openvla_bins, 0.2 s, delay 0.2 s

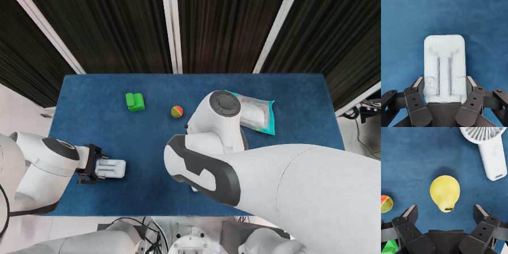R -4 61 758, -23 34 91, -4 93 -36, 85. L -329 152 827, 35 33 88, -5 94 -34, 63. Camera 857, -1 -36 -93

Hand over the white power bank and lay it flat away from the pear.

128 128 128 128 128 128 255 128 128 128 128 128 128 70
